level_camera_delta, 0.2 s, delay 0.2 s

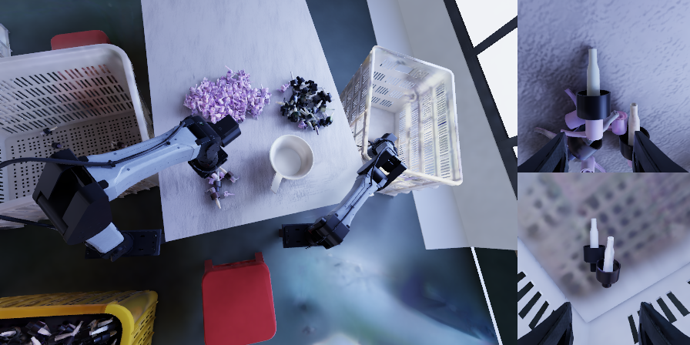R 700 982 367, 18 98 9, 71 -7 -70, 44. L -67 671 201, 0 100 0, 71 0 70, 44. Camera 1157, 13 95 27, 99 -14 0

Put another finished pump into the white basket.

R499502500500500500501 L499533498500500499501
